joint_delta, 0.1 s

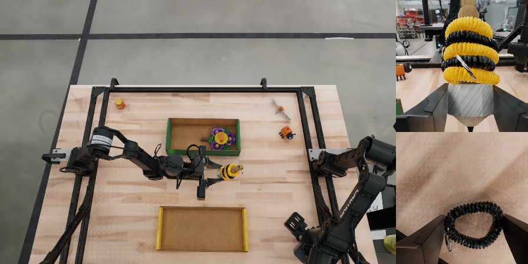R joints 67 101 56 -46 -1 22, -258 -356 27, 1 0 -100, 72 70 0, 52. L joints -6 127 50 74 -5 0, -46 -69 120, -3 -100 -4, -100 3 0, 36. Camera -301 6 1047, 41 1 -91, 0 -100 -1

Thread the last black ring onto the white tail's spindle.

R500484517469500499460 L500500500500500500464
